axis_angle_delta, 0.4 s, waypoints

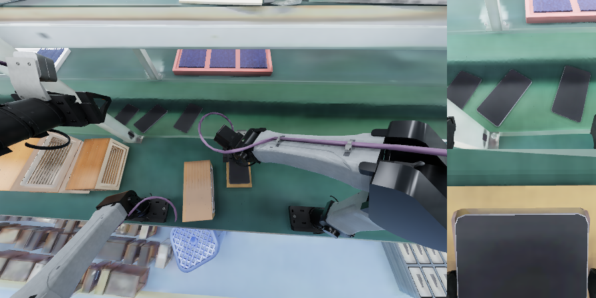R 235 -38 28, 25 1 -97, 6 -100 0, 84. L 272 378 316, 84 2 -54, 1 -100 -2, 90. Camera 57 9 568, 35 4 -94, 5 -100 -2

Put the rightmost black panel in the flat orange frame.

right position: 0.3 0.3 0.1; rotation: 0.72 -0.66 -0.21 0.4; gripper: 4.3
left position: 0.0 0.0 0.0
